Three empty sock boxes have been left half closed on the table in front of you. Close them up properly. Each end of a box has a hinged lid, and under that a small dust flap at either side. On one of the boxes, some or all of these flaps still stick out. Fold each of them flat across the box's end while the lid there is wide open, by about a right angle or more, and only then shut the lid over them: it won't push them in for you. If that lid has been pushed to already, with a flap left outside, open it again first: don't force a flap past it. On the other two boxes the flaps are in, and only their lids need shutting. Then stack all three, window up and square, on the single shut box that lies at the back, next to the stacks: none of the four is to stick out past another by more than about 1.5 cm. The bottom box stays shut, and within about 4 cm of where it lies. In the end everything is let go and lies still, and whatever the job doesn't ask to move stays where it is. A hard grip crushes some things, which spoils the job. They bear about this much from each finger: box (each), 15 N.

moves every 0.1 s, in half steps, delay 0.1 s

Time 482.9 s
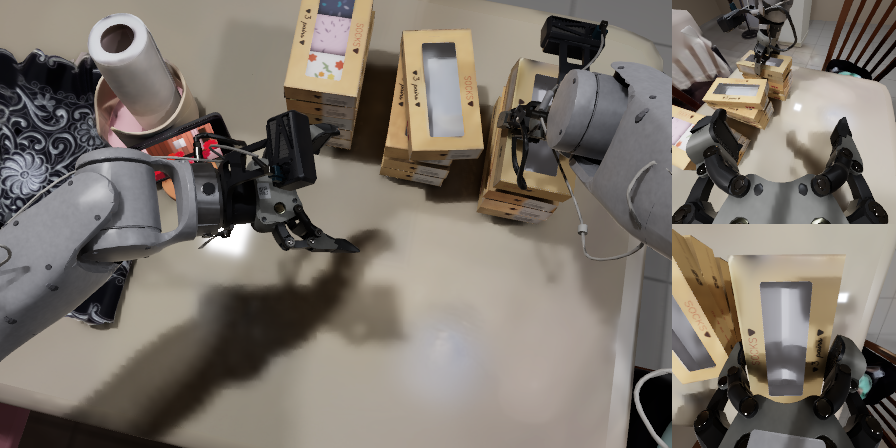C576 R571688330507592538598501478108e574582244 L510661299594531517516505401121e392647236

R504510500
R504514500
R502512500
R502506500
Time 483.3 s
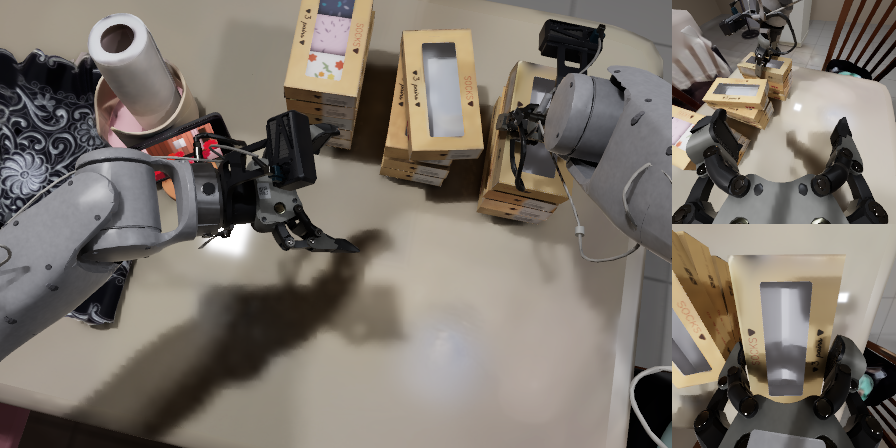C576 R571690330507592538597501478108e574583244 L510661299594531517516505401121e392647236

R504502500
R504500500
R504500500
R504500500
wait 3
R500502500500500500514
R500502500500500500513
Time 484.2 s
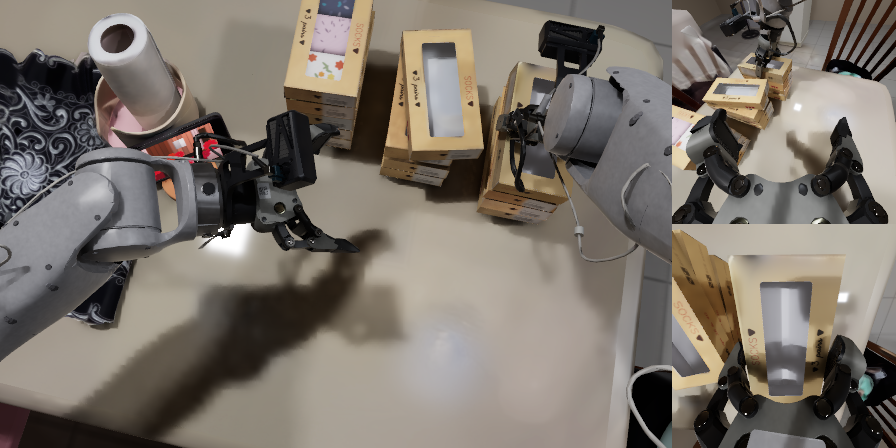C576 R572691330508592538597501478114e574584245 L510661299594531517516505401121e392647236

R500500500500500500509
hold
hold
hold
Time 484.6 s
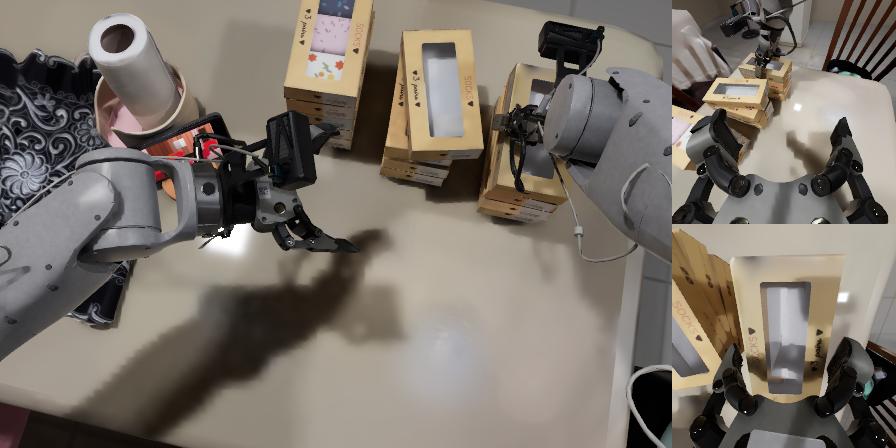C576 R572691330508592538597501478119e574581244 L510661299594531517516505401121e392647236

hold
R502464496
R503426494
R509408471
R512414444
R512420424e547418433
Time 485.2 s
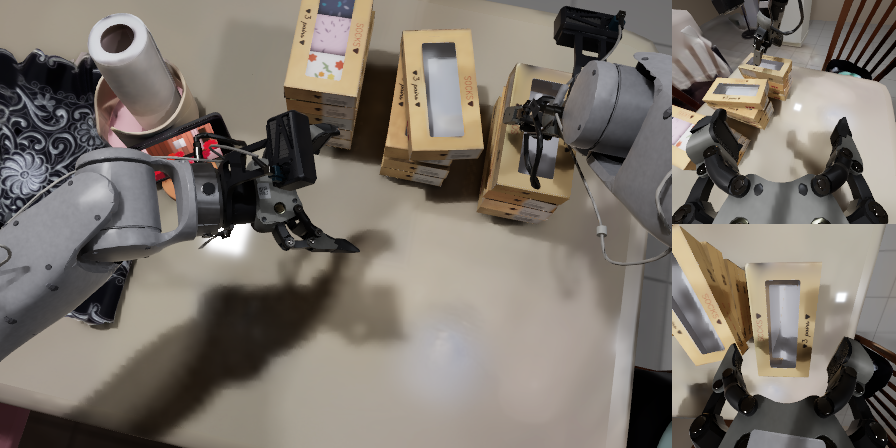C576 R573676324507592538598501478119e577571238 L510661299594531517516505401121e392647236

R514418422e553426424
R503448455
R501480486
R498500496
